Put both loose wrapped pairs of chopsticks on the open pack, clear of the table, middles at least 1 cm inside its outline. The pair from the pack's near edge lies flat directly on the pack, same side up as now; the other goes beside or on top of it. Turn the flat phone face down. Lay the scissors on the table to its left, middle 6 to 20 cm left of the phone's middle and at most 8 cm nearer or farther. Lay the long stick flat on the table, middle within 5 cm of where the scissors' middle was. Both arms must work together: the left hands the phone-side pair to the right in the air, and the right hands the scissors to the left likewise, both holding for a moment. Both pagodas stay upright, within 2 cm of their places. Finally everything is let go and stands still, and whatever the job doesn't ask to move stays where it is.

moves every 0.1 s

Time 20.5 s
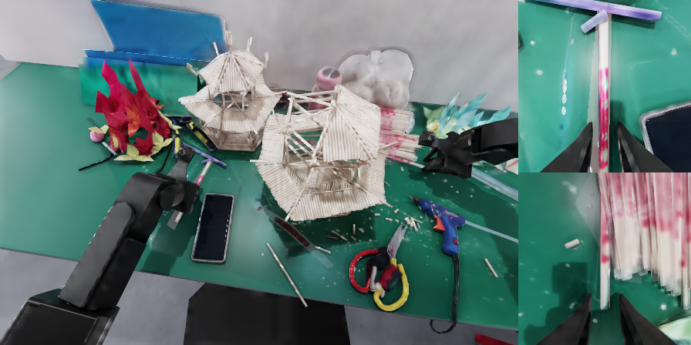C560 R613637335484595526535481592027e631565255 L456637314515591539594499467025e416601224

R499504498 L498503500
R498503498 L498503500
R499502499 L498503500
L498503500
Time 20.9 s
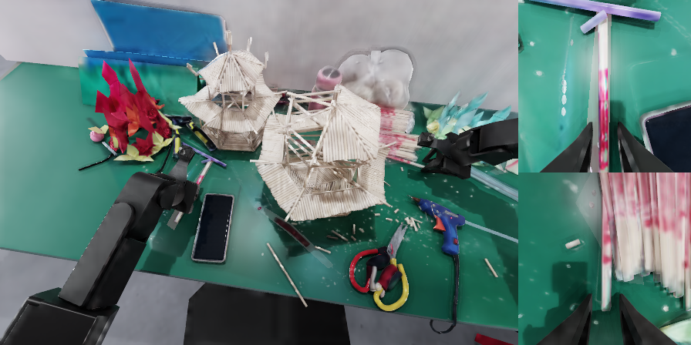C560 R613638335484595525534481592027e631565255 L456637314515591539594499466025e416601224

L499503499
L498503499
L499503499
L498503499
L499503499
L499503499
R499502500 L498503499
R499504500 L499503499
R499504500 L499503499
R499504499 L499503499
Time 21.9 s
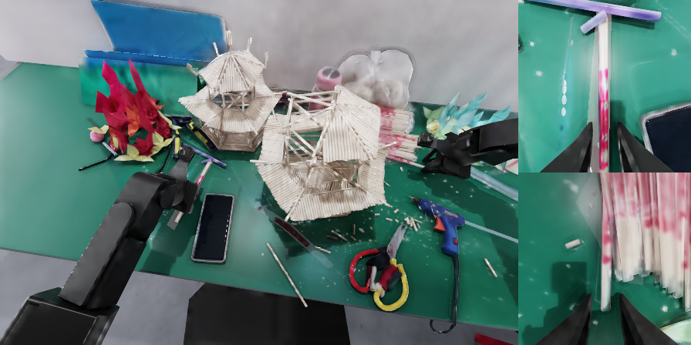C560 R613638335484595525534481592027e631565255 L456637314515591539594499466025e416601224

R499504499 L499503499
R499504499 L499503499
R499504499 L499503499
R499504499 L499503499
R499504499 L499503499
R499504499 L499503499
R499504499 L499503499
R499504499 L499503499
R499504499 L499503499
R499504499 L499503499
R499504499 L499503499
R499504499 L499503499
R499504499 L499503499
R499503500 L498501500
R500502500 L498500500
R500502500500501501485 L498499501500499500488
R500503499500501501485 L498499501500500500488
R500502500500501500492 L500499500500500500494
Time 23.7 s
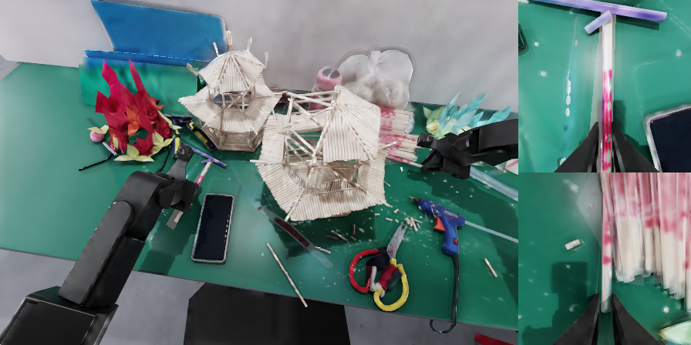C560 R613638335484595525534481592012e631565255 L456637315514591538594499466012e415601225

hold
L502499499
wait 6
R500500500500500500495 L500498500501500500495
R500500500500500500495 L500498500501500500495
hold
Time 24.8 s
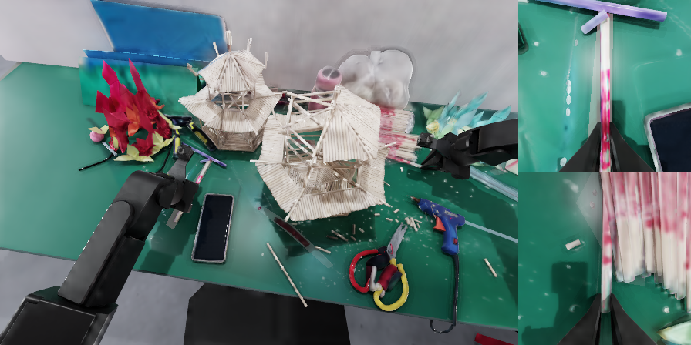C560 R613638335484595525534481592009e631565255 L455637314514591538594500466008e415601225

hold
hold
hold
R500500500500500500491 L500500500500500500492
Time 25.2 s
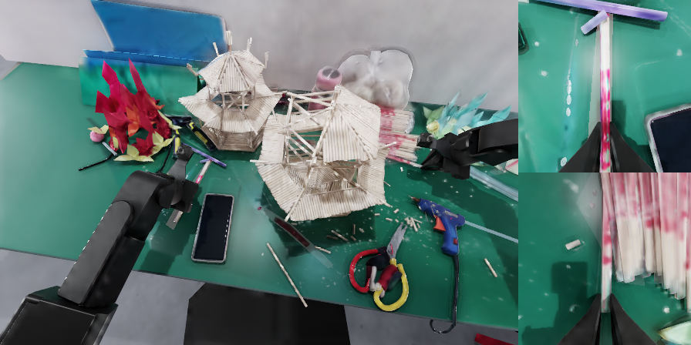C560 R613638335484595525534481592009e631565255 L455637314514591538594500466008e415601225

R500500500500500500491 L500500500500500500492
R500500500500500500492 L500500500500500500493
hold
hold
R500494500499500497492 L499498497498503501493
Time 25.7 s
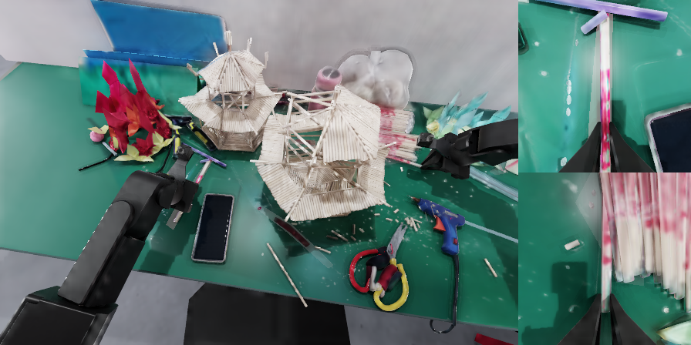C560 R614638335486596525534481592008e630565255 L455637314514592538594500466008e415601225

R499487500497500493492 L498496494497505501493
R496482500498498493492 L497493494496506501493
R495478503500497494492 L496491494496507503493e480488511
R493480502501491497492 L497490494494506503493e480488514
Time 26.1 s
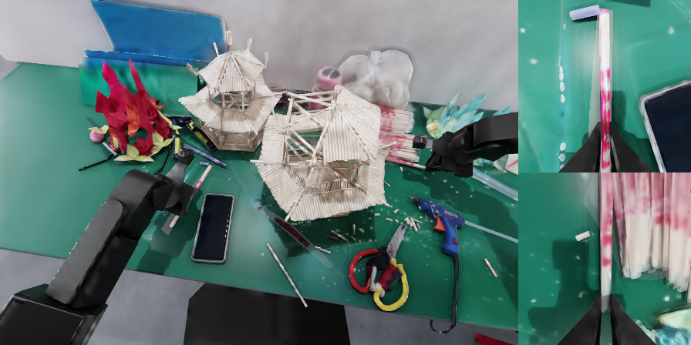C560 R613636332495598518529484594008e630565255 L455636310515595529591498459008e411599226

R494483503502486499492 L497488495494506504493
R500473504504489498492 L497489494498503502493
R503463503506493501492 L497490490
R505465519508495504492 L496480487504501498493e477484492
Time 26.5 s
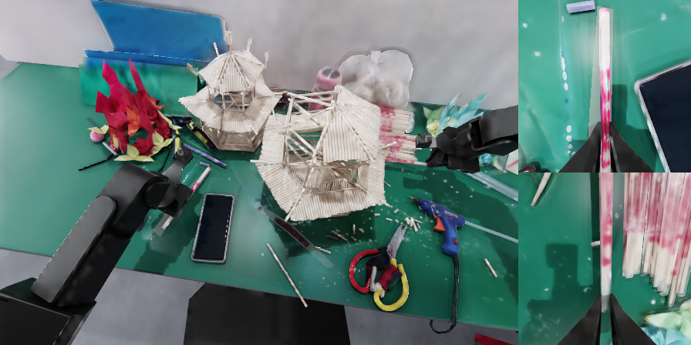C560 R611629332491598520516481597008e632562256 L453633307514596526590499457008e406595226

R506471536509496506492e503478520 L495473484507500496493e471479486
R506478542508499505492e499480527 L494467487510503498493
R509488531504499501492 L499468487509502496493
R506496514 L500479493505501497493
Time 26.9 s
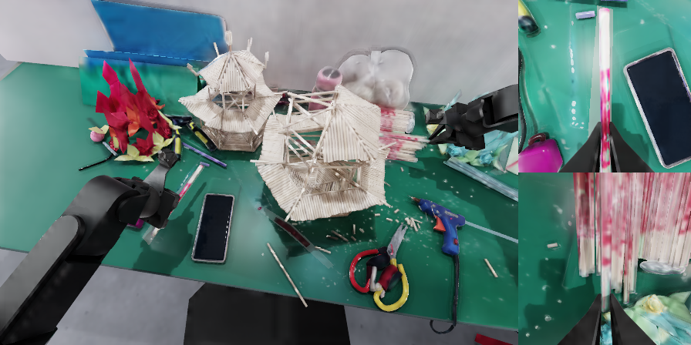C560 R612623345485595528513474596008e632556263 L452623301518592535589499455008e398590220

R501497506 L499490499e492493499
R501496502 L499496502
R501494502 L499497501
R501494503 L502497501
